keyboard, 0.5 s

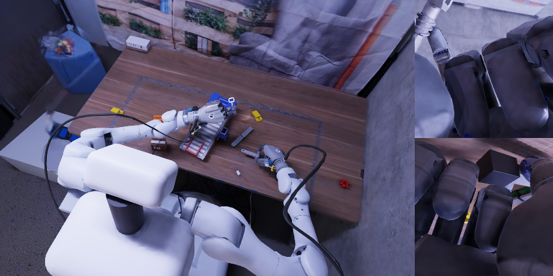R 231 1180 607, -40 89 22, -45 2 -89, 13, tips -45 -153 236, -44 -174 237, -19 -136 143, 4 -133 146, 21 -137 140. L 113 1008 763, 59 16 79, 58 -77 -28, 14, tips -77 154 214, -77 177 215, -35 142 113, -14 142 110, 7 145 107. Camera 1221, 0 86 51, 100 0 0

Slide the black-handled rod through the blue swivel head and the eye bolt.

R> a21 r12 w4 i1 e8 j14 x13 L> a6 f4 s9 k14 q2 l8 x14
